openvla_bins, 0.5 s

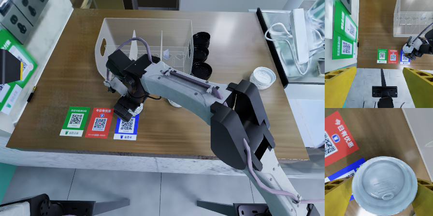R -110 -14 610, -27 31 91, 51 -76 41, 94. L -344 -73 330, 2 1 100, 100 2 -2, 94. Camera 557, 0 -47 -88

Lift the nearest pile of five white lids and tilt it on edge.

128 128 128 128 128 128 255 128 128 128 128 128 128 255
